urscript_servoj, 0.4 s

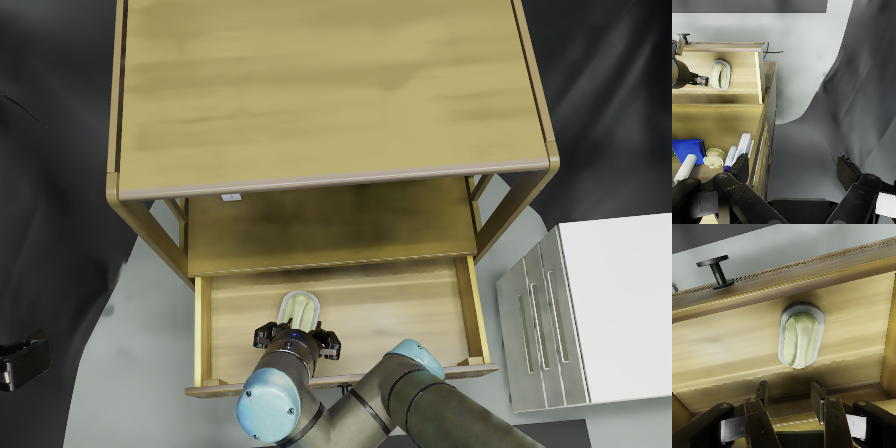R joints 127 -66 122 -165 -112 48, 430 64 191, 46 -11 -88, 23 97 0, 46. L joints 72 -126 113 -103 -83 -15, 372 364 574, 46 -1 -89, 1 100 0, 87. Camera 257 24 1170, 34 -3 -94, -8 -100 0
servoj([2.2173, -1.1447, 2.1229, -2.8789, -1.9576, 0.8340]) # right
rq_move(122) # right
servoj([1.2601, -2.2064, 1.9670, -1.8020, -1.4434, -0.2550]) # left
rq_move(1) # left

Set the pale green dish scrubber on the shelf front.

servoj([2.1963, -0.9855, 1.9925, -2.8514, -1.9395, 0.8973]) # right
rq_move(127) # right
